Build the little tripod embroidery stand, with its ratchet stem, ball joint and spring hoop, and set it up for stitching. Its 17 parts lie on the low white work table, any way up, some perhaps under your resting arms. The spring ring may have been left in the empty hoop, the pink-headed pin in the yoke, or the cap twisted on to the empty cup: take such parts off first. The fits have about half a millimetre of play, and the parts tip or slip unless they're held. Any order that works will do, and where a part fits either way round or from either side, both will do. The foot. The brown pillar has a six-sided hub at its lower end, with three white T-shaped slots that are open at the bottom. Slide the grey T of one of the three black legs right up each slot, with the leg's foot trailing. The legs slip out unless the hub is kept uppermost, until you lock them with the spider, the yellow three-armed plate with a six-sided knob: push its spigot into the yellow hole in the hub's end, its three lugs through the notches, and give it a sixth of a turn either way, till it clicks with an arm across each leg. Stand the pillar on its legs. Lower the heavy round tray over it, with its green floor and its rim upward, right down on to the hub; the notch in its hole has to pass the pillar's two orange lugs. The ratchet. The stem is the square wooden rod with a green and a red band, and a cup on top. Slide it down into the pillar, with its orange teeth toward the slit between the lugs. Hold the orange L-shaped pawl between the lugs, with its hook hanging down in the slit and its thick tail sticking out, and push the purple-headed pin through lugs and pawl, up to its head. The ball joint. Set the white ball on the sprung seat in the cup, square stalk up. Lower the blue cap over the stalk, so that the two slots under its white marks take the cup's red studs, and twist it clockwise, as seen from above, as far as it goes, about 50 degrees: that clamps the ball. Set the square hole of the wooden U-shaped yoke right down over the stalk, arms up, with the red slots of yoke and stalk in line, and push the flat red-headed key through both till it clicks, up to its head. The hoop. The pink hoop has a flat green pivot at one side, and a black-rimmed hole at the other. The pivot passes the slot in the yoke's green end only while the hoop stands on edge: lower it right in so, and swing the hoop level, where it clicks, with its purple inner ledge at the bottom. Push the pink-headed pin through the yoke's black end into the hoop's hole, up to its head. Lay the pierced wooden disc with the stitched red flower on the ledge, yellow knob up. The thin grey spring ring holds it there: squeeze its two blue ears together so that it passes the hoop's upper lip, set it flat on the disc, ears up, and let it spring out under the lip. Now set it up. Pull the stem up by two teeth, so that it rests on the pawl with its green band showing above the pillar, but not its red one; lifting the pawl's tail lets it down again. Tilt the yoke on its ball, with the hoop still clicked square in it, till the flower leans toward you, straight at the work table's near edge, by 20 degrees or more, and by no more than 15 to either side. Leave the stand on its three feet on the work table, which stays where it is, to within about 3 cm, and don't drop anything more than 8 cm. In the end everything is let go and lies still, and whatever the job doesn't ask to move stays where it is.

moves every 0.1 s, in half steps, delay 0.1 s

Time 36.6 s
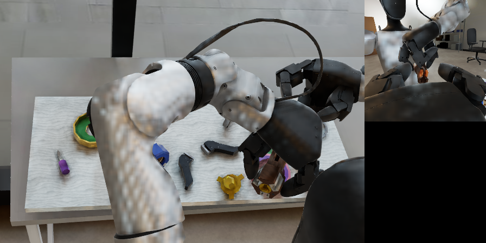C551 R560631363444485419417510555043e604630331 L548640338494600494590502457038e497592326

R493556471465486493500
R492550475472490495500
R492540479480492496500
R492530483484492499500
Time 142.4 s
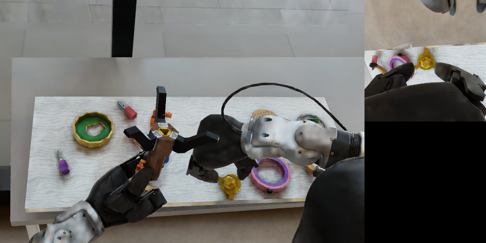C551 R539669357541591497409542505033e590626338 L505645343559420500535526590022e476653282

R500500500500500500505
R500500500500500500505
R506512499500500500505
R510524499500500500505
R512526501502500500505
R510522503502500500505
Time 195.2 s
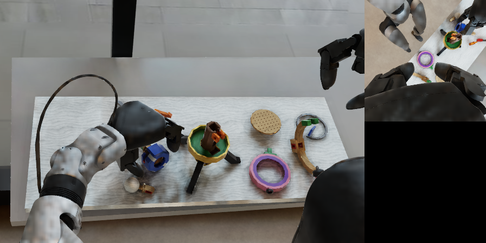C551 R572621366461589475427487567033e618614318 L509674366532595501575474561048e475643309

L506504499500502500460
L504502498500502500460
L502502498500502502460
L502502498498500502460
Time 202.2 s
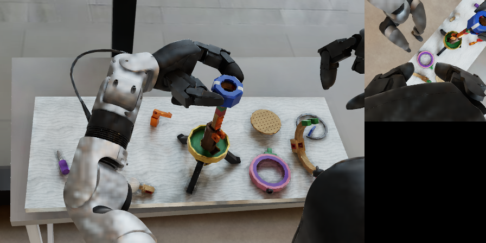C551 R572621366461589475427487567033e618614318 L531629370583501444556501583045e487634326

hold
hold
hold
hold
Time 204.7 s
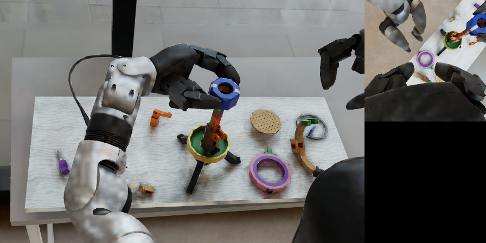C551 R572621366461589475427487567033e618614318 L531631370583500445555501583045e487636325

L500526502
L498536502
L498540502
L498540502
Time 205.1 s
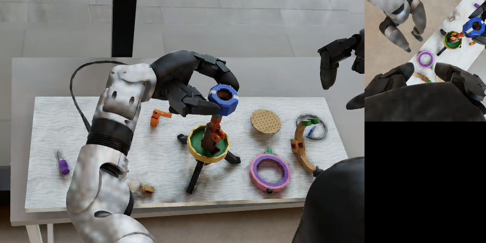C551 R572621366461589475427487567033e618614318 L531636370583500445555501583045e488638325

L498526502
L498524502
L498524502
L498526502
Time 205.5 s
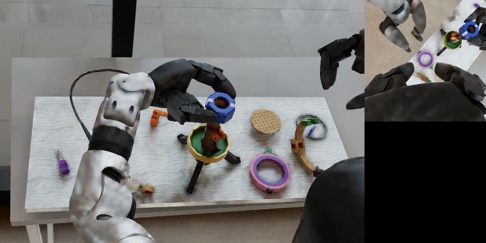C551 R572621366461589475427487567033e618614318 L531640370583500445555501583045e489639324

L498518500
L498516500
L500518500
L500516502
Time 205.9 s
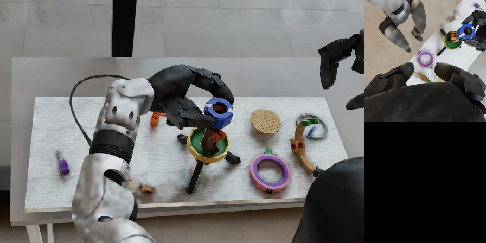C551 R572621366461589475427487567033e618614318 L531643370583501445555501583045e489640324

L498516502
L498518502
L498512500
L498508500
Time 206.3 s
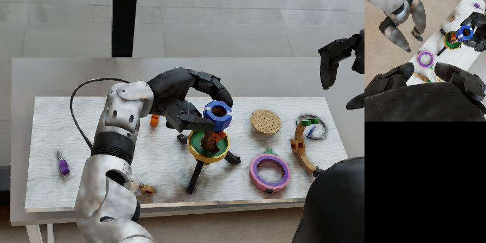C551 R572621366461589475427487567033e618614318 L531645371583500445555501583045e490641324

L500506500
L500504500
L500504500
L498504500
L498504500
L498504500
L498504500
L500504500
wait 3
L498502500498486500490
L498502500498470500490
L500500498498462500490
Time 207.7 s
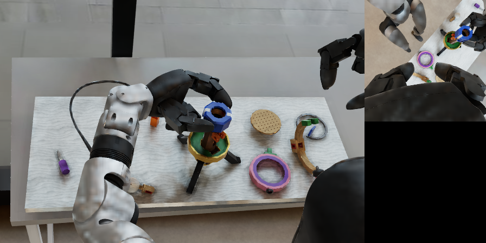C551 R572621366461589475427487567033e618614318 L531645370587500451549500587045e488643322

L502500500498458500490
L500500500498458500490
L500500500498458500490
L500500500496458500490
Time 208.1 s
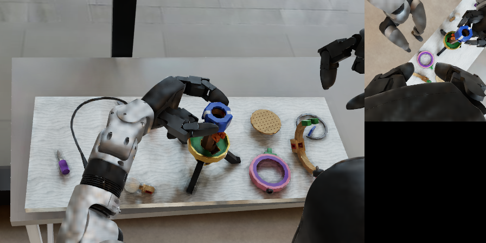C551 R572621366461589475427487567033e618614318 L531645370597500474526499597045e485649314

L500500500496456500490
L500500500496456500490
L498502500498456500490
L498502500498456500490
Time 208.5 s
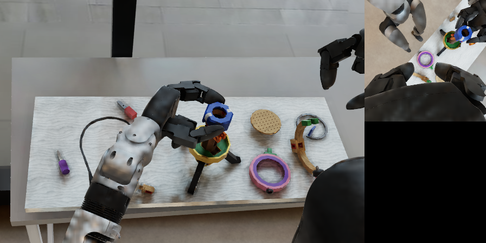C551 R572621366461589475427487567033e618614318 L531645370600499500500499600045e486654308

L498502502498456500490
L498502502496456502490
L498502500498458502490
L496502500498472502490
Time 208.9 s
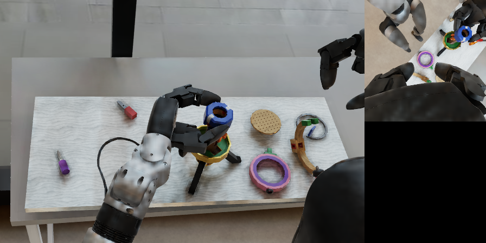C551 R572621366461589475427487567033e618614318 L531645370597498526474501597045e490659305

L496502500500486504490
hold
hold
hold
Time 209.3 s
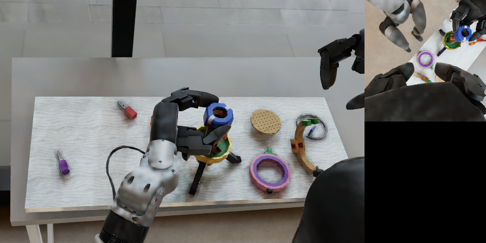C551 R572621366461589475427487567033e618614318 L531645370595499530470501595045e492660304

hold
hold
hold
hold
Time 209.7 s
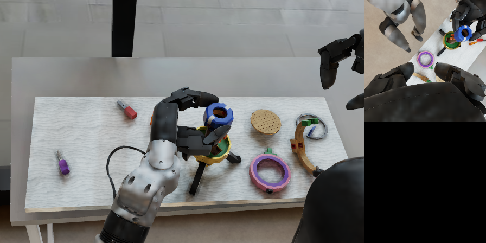C551 R572621366461589475427487567033e618614318 L531645370595500531469500595045e492660304

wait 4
L498500502498498500490
L498500500498496500490
L498498500498502500490
L500496500500510500490
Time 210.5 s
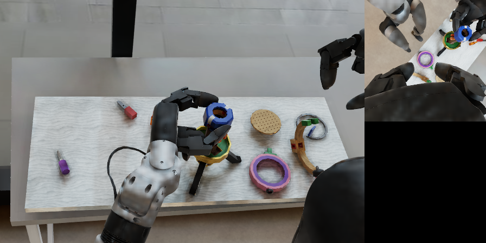C551 R572621366461589475427487567033e618614318 L531645370595500532468501595045e492660304

L500494500500512498490
L502492500500510498490
L502490500
L502488500500500498490
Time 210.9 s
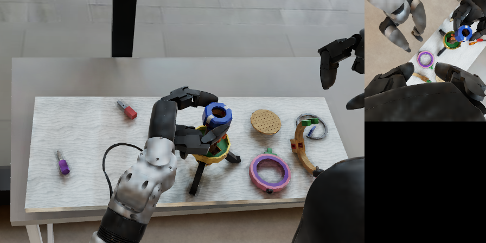C551 R572621366461589475427487567033e618614318 L531645370596501528472501596045e491659304

L502484500
L502480500
L502480500
L504482498504502496490
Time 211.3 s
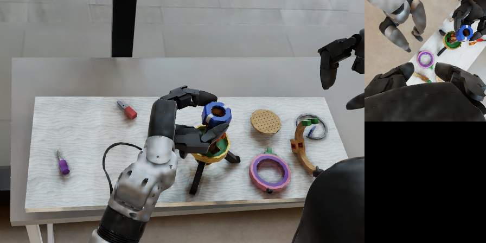C551 R572621366461589475427487567033e618614318 L530645370596503529471503596045e491659305

L504482498506502497490
L504482498506502497490
L506482499506504497490
L506482499506504497490
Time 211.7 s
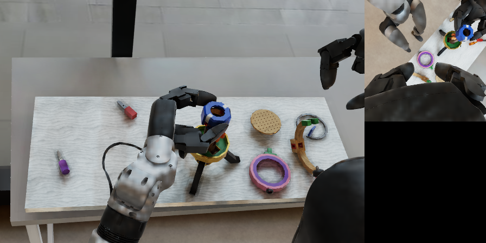C551 R572621366461589475427487567033e618614318 L530645370595503530470503595045e491659305

L506484499506504497490
L504486498504502496490
L502490498
L502496498
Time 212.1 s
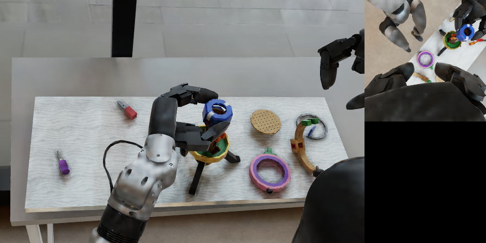C551 R572621366461589475427487567033e618614318 L530643370596500529471501596045e491659305

hold
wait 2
L502502500500486500490
L502502500500470500490
L500502500500474502490
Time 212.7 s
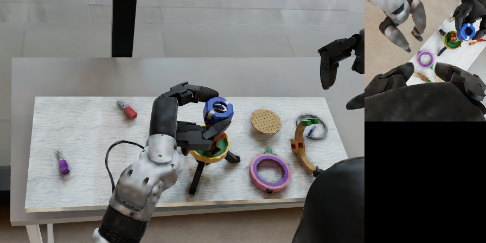C551 R572621366461589475427487567033e618614318 L531642370593499536464502593045e492660305

L498502500500484504490
L498502500500500504490
L500500500500508502490
L498498500500510502490
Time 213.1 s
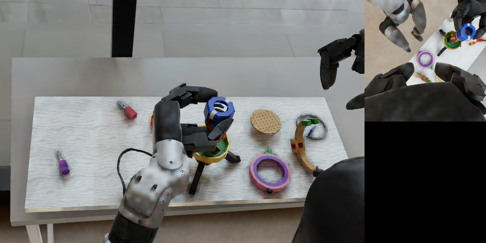C551 R572621366461589475427487567034e618614318 L531642370592500539461500592045e495661305

L498498500498508500490
hold
hold
hold
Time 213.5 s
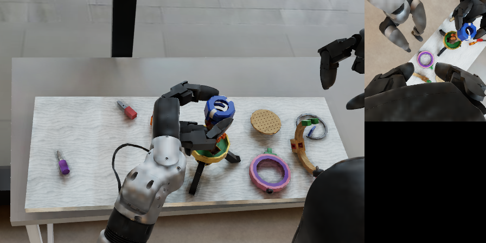C551 R572621366461589475427487567034e618614318 L531641370593500536464501593045e494660305

L498504502
hold
hold
hold
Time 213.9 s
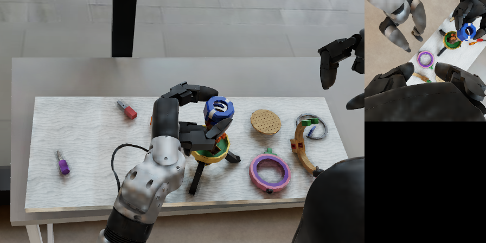C551 R572621366461589475427487567034e618614318 L531642370593500536464501593045e493660306

hold
L500498500500516500490
L500498500500530500490
L500498502500522500490
L500496500500508498490
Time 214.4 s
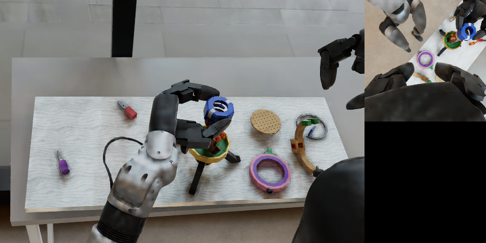C551 R572621366461589475427487567034e618614318 L531642371597502525475501597045e491658307

L502494500500506498490
L500492500502512498490
L500494500500512498490
L498494502500508498490
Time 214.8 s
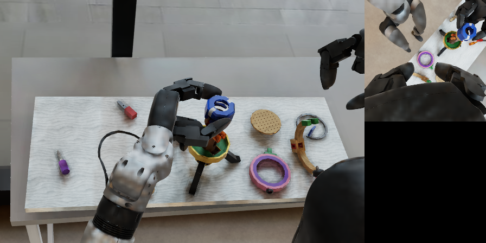C551 R572621366461589475427487567034e618614318 L531641370598501520480501598045e489657308

L500492500
L498494502
hold
hold
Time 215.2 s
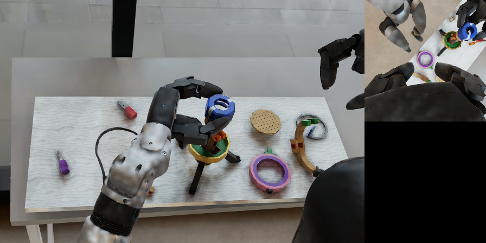C551 R572621366461589475427487567034e618614318 L531640370598500518482502598045e489657308

hold
L498498500502486500490
L498498500502472500490
L500500500500464500490
L498500500500462502490
L496502500500460504490
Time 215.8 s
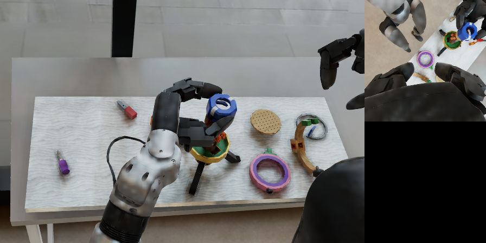C551 R572621366461589475427487567034e618614318 L531640370594499534466502594045e494659307

L496504500500460504490
L498502498500472504490
L502502498500484504490
L502502498500500504490
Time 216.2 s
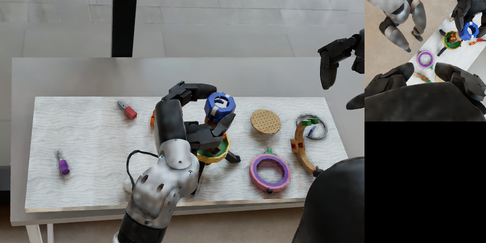C551 R572621366461589475427487567034e618614318 L530639371586500551449501586045e499661306

L504500498500510502490
L504498498500512500490
L504498498500510500490
L506500497498506500490
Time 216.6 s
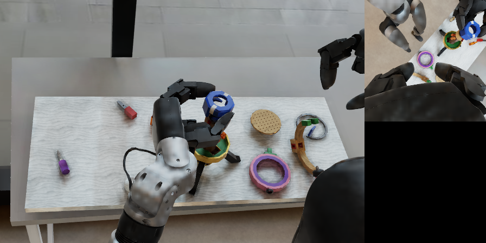C551 R572621366461589475427487567034e618614318 L530639371588501547453500588045e498661307

L504502498
L504502498
L504502498
L504502498
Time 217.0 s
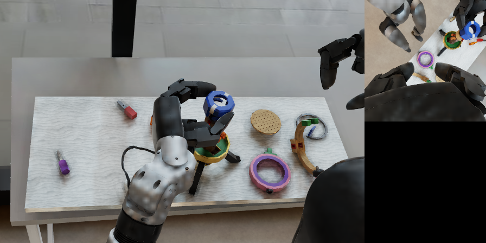C551 R572621366461589475427487567034e618614318 L530639371589501546454501589045e498661307

L504502498
L504502498
L504502498
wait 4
Le470490499
Le444478503
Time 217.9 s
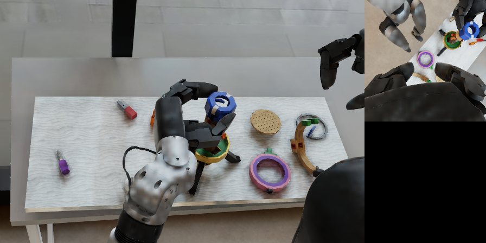C551 R572621366461589475427487567034e618614318 L531639370589502546454501589045e495660307

Le429464506
L504496500e433458508
Le431448510
L492502501e431438512
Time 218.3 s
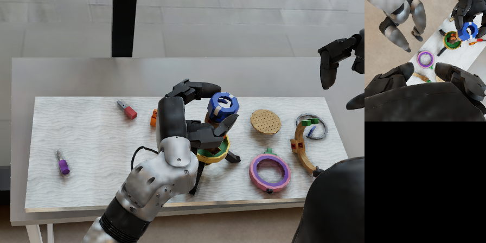C551 R572621366461589475427487567034e618614318 L532638370590501543457499590045e486654308

L488506503496494498490e434428514
L486506505496494498490e440422517
L483508507496492498490e450416520
L481508506494492499490e462424517
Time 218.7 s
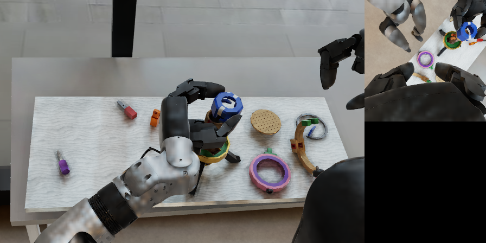C551 R572621366461589475427487567034e618614318 L533638370591500542458499591045e478645311

L477508508496490500490
L477506508496490500490
L479500508500492502490
L488498505
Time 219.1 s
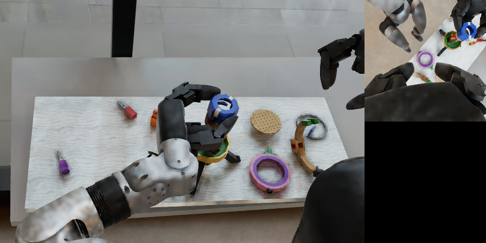C551 R572621366461589475427487567034e618614318 L531640370589501545455502589045e475639312

L494496503
L496498504
L498498502
hold
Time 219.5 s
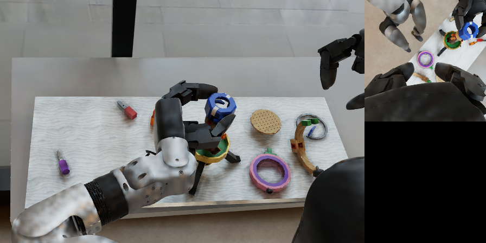C551 R572621366461589475427487567034e618614318 L531639370589501546454502589045e474638313

hold
hold
hold
R512494503 L495482493502502498490
R524488506 L489464487502506496490
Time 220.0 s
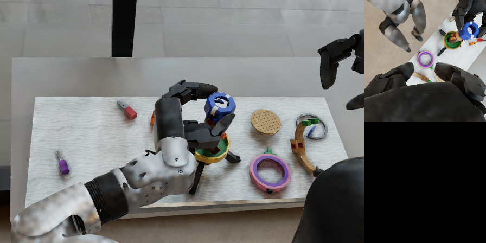C551 R572621366461589475427487567034e618613318 L530639370589502546454501589045e473636312

R539490508 L482444472501512490490
R548494504 L482434460499520486490
R540500502 L487444463499518488490
R536502501 L496446457497524484490
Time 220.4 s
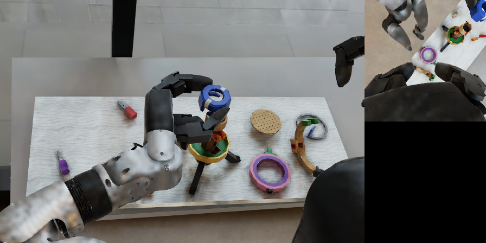C551 R579620367462589475428488568034e618613317 L526629365592497539461503592045e469630308

R538504501 L502442452498530478490
R528502501 L501458466498522482490
R514500499 L515464469500524480490
L525466470500528480490
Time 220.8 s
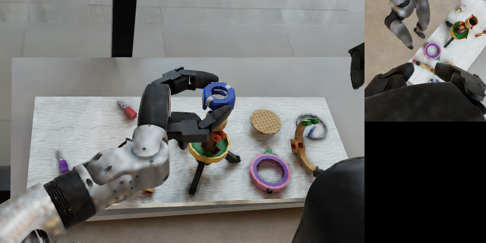C551 R584621367462589475427487567034e619614316 L527621359596487525475507597045e466626304

L543470474500534478490
L556478481502536476490
L569496496504530480490
L571516511503522488490
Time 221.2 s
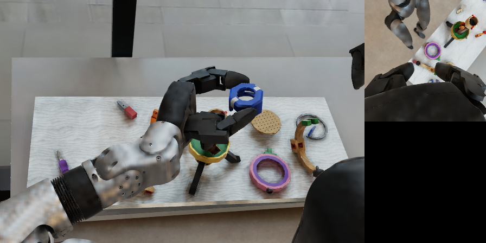C551 R584621367461589475427487567034e619614316 L537616355596472504498508600045e469629309

L567520516505516492490
L558524523504510496490e552544543
L552524523504506498490e547536534
L544522522504504500490
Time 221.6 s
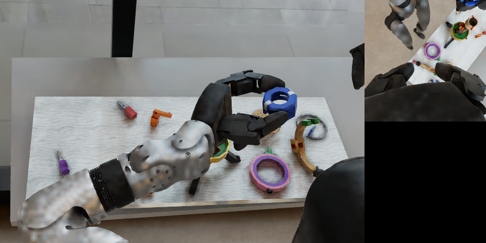C551 R584621367461589475427487567034e619614316 L549619357594466495508505600045e477636317

L534520519504502500490
L525512514
L521508510
L519506508504502500490
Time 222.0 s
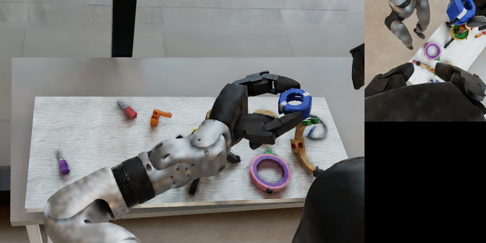C551 R584621367461589475427487567034e619614316 L554622360594466493509504600045e483639321

L519506508
L517506508
L518504506
L518504506502502498490
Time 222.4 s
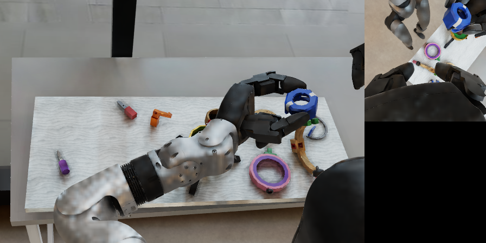C551 R584621367461589475427487567034e619614316 L557623361594467493509504600045e485640322

L514502503
L508500503
L506498499
L504498498
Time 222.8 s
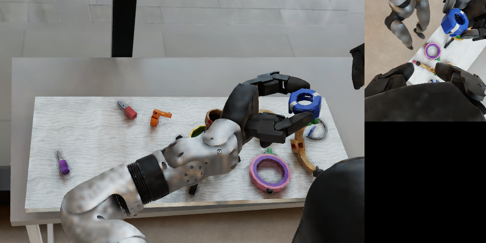C551 R584621367461589475427487567034e619614316 L558624362594466492509503600045e487640323

L504498496
L504498498
hold
hold
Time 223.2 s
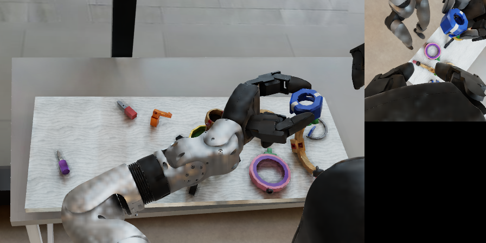C551 R584621367461589475427487567034e619614316 L559624362594466492510503599045e487641323

hold
hold
R494482501503496492530
R488466503505490484530
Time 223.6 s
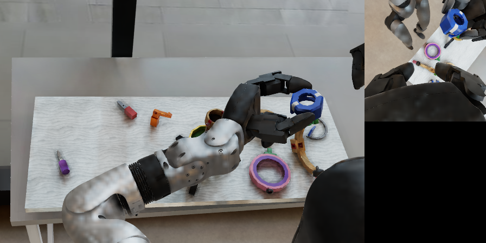C551 R584620367462589475426487566039e618613317 L559624362594466492510503599045e487641323

R472462501509486473524
R460472496509484465516
R451480491510484461511
R447486489510482459509
